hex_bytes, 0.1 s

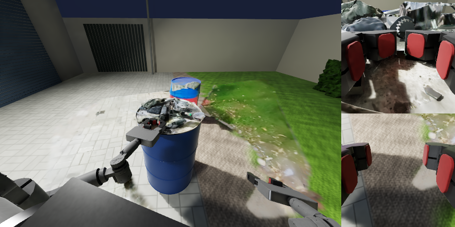R 591 773 414, 25 67 70, 95 -2 -32, 106. L -96 540 738, 31 18 93, 94 5 -33, 2. Base. Head 18 33. Camera 1430, 0 54 84, 100 0 0

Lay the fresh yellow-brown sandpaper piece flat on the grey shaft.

80080080080080080000083E7FE7F57FC7DC800FFF800800800800800
